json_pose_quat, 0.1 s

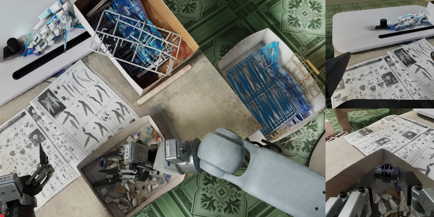R 448 40 311, 37 81 -45, 91 -41 2, 30. L 540 197 384, 95 -16 -26, -16 -99 2, 101. Camera 220 -14 1245, 30 -13 -94, -40 -92 0
{"right": {"position": [0.448, 0.040, 0.311], "rotation": [0.277, -0.711, -0.470, -0.444], "gripper": 0.030}, "left": {"position": [0.540, 0.197, 0.384], "rotation": [0.056, 0.792, -0.060, 0.606], "gripper": 0.101}}

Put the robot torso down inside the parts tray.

{"right": {"position": [0.448, 0.053, 0.294], "rotation": [0.278, -0.709, -0.473, -0.443], "gripper": 0.000}}
